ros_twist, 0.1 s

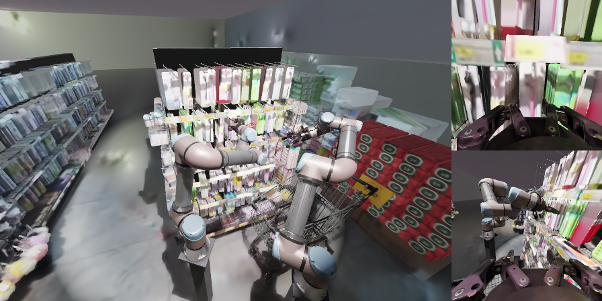R 658 -111 1218, -28 87 -40, 92 36 14, 79. L 710 271 1277, 80 55 -23, 57 -82 2, 54. Camera -466 0 1823, 81 23 -54, 27 -96 0

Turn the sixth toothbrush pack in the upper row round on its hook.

right_twist: {linear: {x: 0.000, y: 0.000, z: 0.000}, angular: {x: 0.00, y: 0.00, z: 0.00}}
right_gripper: {position: 0.079}
left_twist: {linear: {x: 0.000, y: 0.000, z: 0.000}, angular: {x: 0.00, y: 0.00, z: 0.00}}
left_gripper: {position: 0.014}
